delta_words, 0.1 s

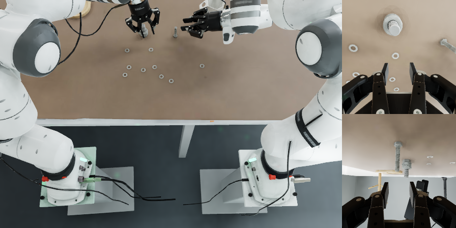R 71 890 760, -87 43 24, -25 4 -97, 37. L -81 900 722, 19 97 -16, 94 -13 33, 41. Camera 985, 1 93 37, 100 -2 0

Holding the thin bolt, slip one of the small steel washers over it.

R right 18 down 7 near 6 tipnear 2 cw 6 tipleft 1 open 1 L right 1 up 9 near 15 tipaway 8 cw 9 tipleft 7 open 1
